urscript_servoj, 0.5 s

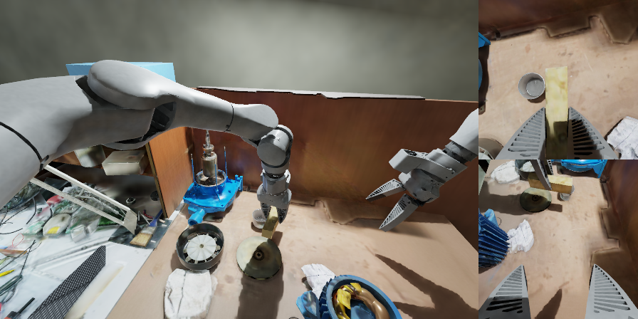R joints 85 -77 -152 -80 39 -4 71, 492 -421 203, 11 40 -91, 96 -27 0, 119. L joints -52 1 118 -70 -159 41 44, 544 -109 127, 22 -11 -97, -45 -89 0, 40. Base. Camera 45 22 651, 87 -1 -50, -1 -100 0
servoj([1.4758, -1.3463, -2.6459, -1.3999, 0.6864, -0.0646, 1.2357]) # right
rq_move(2) # right
servoj([-0.9117, 0.0230, 2.0624, -1.2148, -2.7768, 0.7243, 0.7755]) # left
rq_move(170) # left
set_base([0.000, 0.000, 0.0000])

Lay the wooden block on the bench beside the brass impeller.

rq_move(0) # right
rq_move(184) # left
set_base([0.013, -0.021, -0.0371])
